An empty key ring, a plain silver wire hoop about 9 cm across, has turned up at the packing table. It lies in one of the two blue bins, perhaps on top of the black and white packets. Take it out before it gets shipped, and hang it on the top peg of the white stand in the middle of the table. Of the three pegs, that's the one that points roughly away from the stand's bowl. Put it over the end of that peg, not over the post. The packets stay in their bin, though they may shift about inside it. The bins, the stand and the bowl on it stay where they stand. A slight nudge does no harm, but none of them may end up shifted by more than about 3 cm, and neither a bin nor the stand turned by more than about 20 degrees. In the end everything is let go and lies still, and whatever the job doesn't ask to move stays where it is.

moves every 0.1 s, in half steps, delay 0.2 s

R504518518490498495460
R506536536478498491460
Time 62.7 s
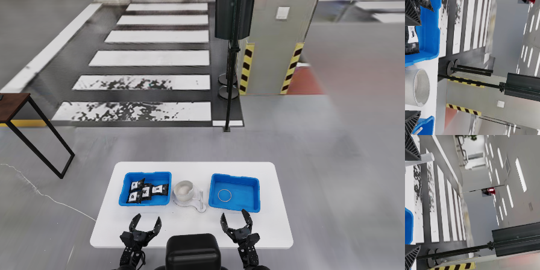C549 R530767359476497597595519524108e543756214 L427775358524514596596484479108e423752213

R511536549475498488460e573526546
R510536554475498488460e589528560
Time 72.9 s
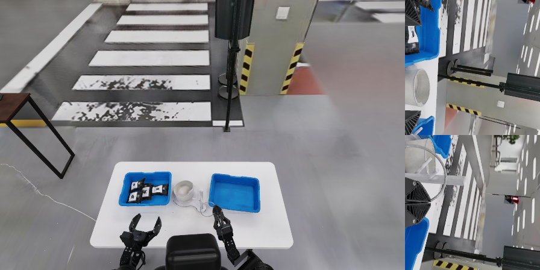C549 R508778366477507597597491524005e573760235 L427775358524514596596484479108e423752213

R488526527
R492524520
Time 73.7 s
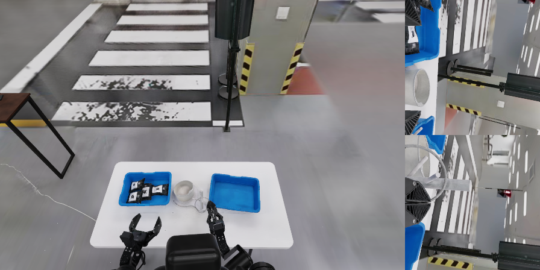C549 R504787375477505597597492523005e565767243 L427775358524514596596484479108e423752213

R498516505
R498516505
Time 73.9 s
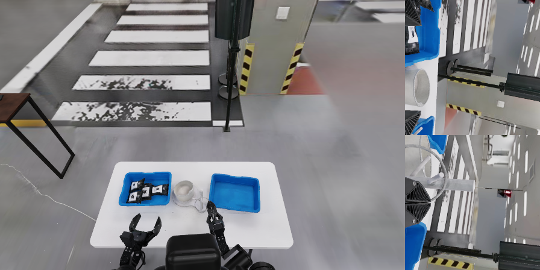C549 R504789375478506597597492523005e564767244 L427775358524514596596484479108e423752213

R498516505
R498512505
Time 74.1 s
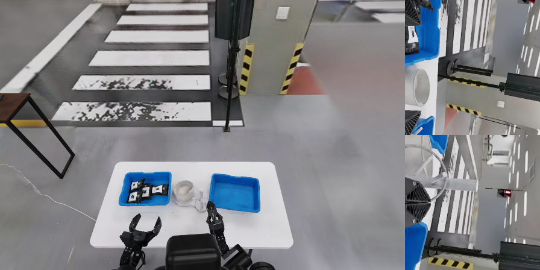C549 R504790376478506597597492523005e563767244 L427775358524514596596484479108e423752213

R497506503
R498502501e507500508
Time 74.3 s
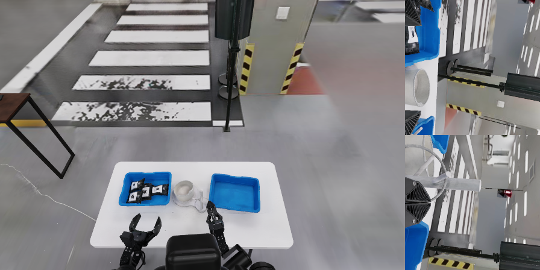C549 R504792377478506597597492523005e563767245 L427775358524514596596484479108e423752213

Re508498506
hold
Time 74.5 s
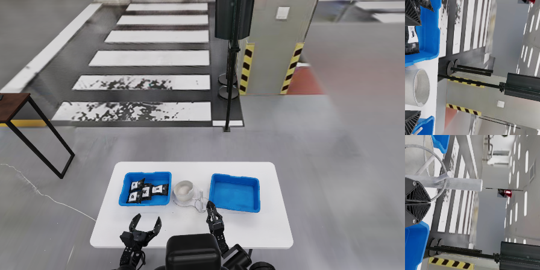C549 R503791377477506597597492523005e563767246 L427775358524514596596484479108e423752213

hold
hold
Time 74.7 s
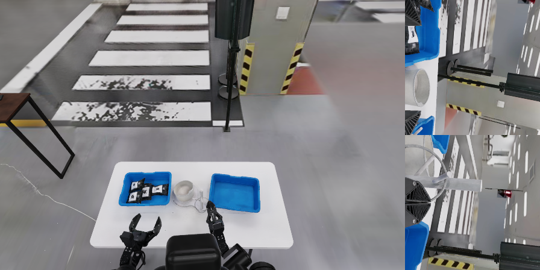C549 R503791377477506597597492523005e564767246 L427775358524514596596484479108e423752213

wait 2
R499502498500500500524
R500500500500500500524
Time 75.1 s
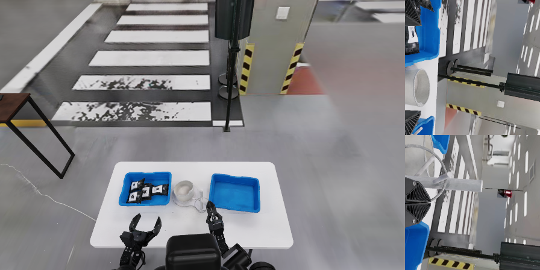C549 R503792377477506597597492523005e564767246 L427775358524514596596484479108e423752213

R500500500499500498519
R500500500499500498507
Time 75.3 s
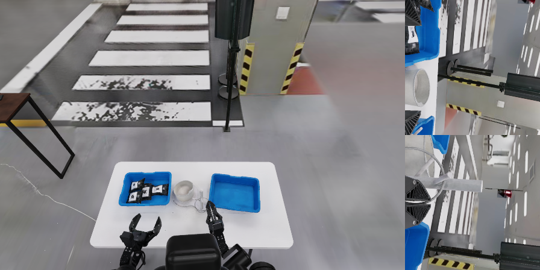C549 R503792376477506597597492523021e564767246 L427775358524514596596484479108e423752213

hold
hold
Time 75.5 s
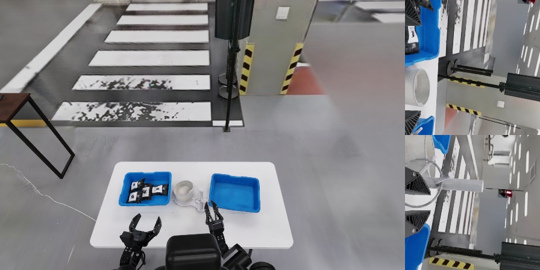C549 R503792377477506597597492523027e564767246 L427775358524514596596484479108e423752213

hold
hold
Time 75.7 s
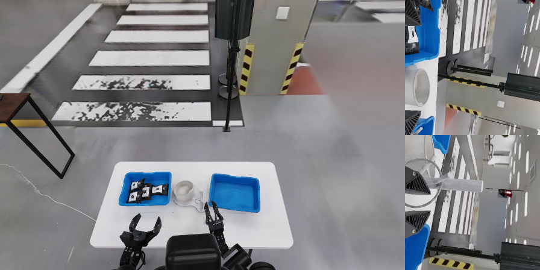C549 R503792376477506597597492523027e564767246 L427775358524514596596484479108e423752213

R503490484
R504478469
R508464449
R511452439
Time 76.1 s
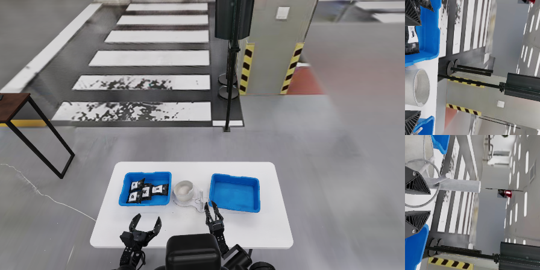C549 R503789374477506597597491523027e566766243 L427775358524514596596484479108e423752213

R510450437
R509452442
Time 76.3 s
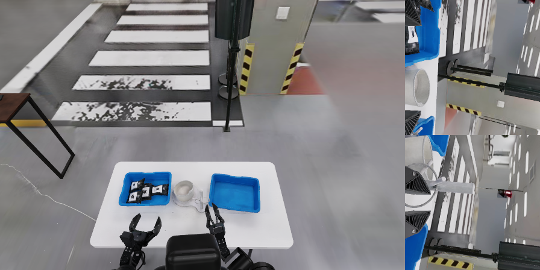C549 R505783366477506597597491523027e570763237 L427775358524514596596484479108e423752213

R505472466
R502492489
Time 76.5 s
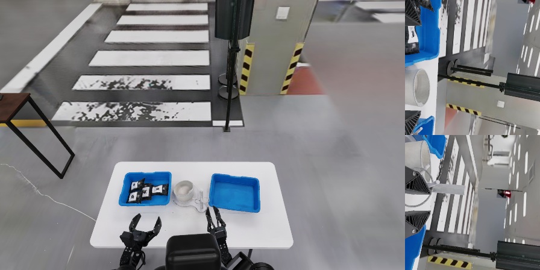C549 R505779361477506597597491523027e572760234 L427775358524514596596484479108e423752213

hold
hold
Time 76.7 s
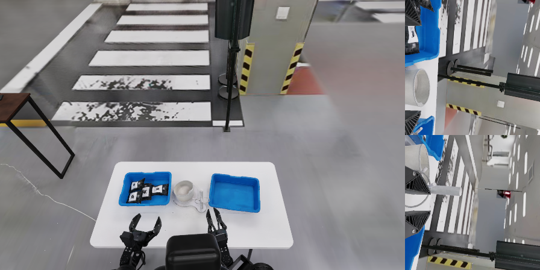C549 R506778360477506597597492523027e573759233 L427775358524514596596484479108e423752213

hold
hold
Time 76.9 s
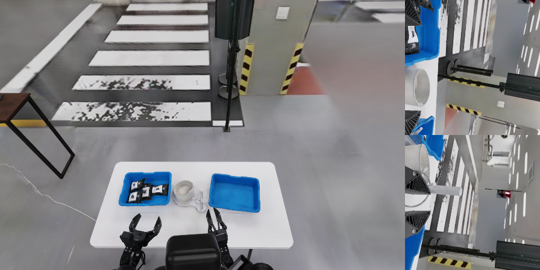C549 R506778360477506597597492523027e573759233 L427775358524514596596484479108e423752213

hold
hold
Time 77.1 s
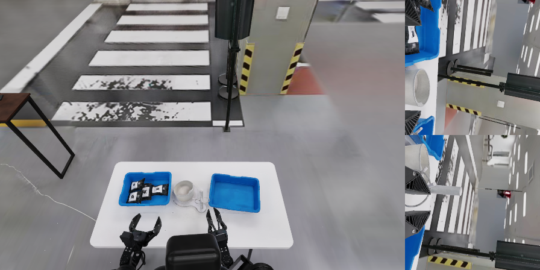C549 R506778360477506597597492523027e573759233 L427775358524514596596484479108e423752213

hold
hold
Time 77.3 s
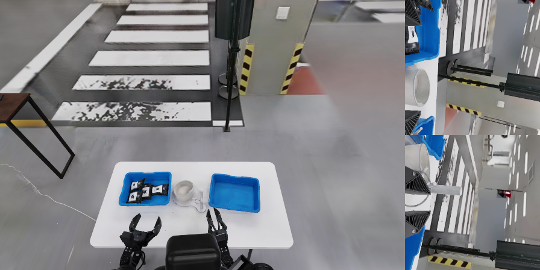C549 R506779360477506597597492523027e573759233 L427775358524514596596484479108e423752213

hold
hold
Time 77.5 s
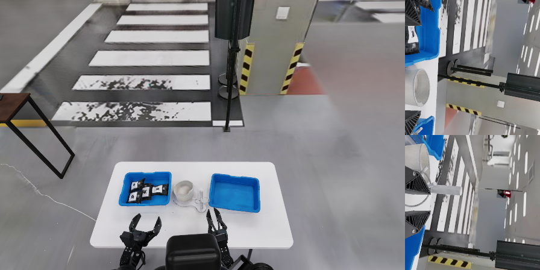C549 R506779360477506597597491523027e573759233 L427775358524514596596484479108e423752213

hold
hold
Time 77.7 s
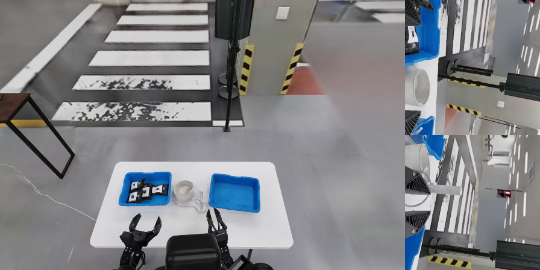C549 R506779360477506597597491523027e573759233 L427775358524514596596484479108e423752213

done
